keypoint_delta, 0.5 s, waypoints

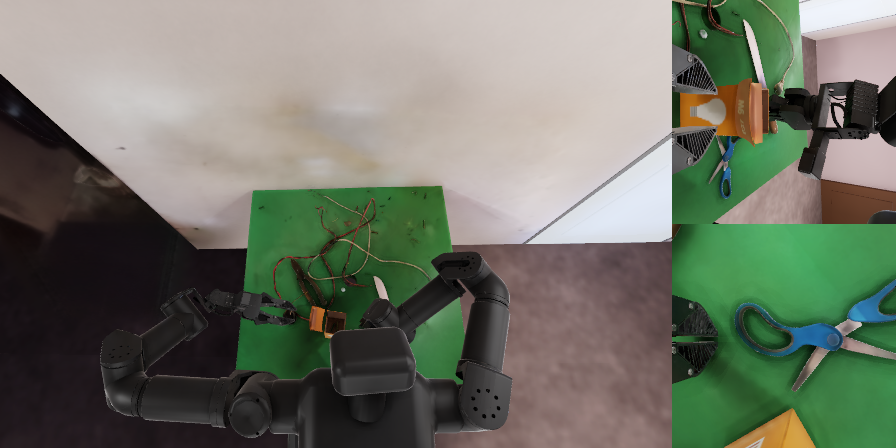R 99 1348 158, -1 100 -2, -78 0 62, 6. L -155 1179 189, 90 41 -12, -14 0 -99, 30. Camera 1361, -1 92 39, 100 1 0

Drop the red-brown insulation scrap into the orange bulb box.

R501490499497501503504501498 L500500500500500504499500495
